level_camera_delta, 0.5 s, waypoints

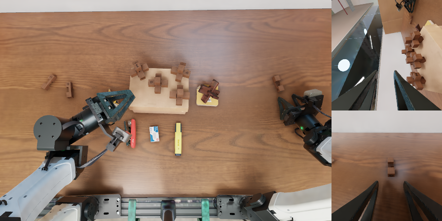R 435 675 214, -21 42 88, 98 3 22, 52. L -98 472 159, 85 -5 53, -1 99 11, 35. Camera 705, -1 97 25, 100 1 0

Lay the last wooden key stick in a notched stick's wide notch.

R500498523501499498501 L500500500500500500501
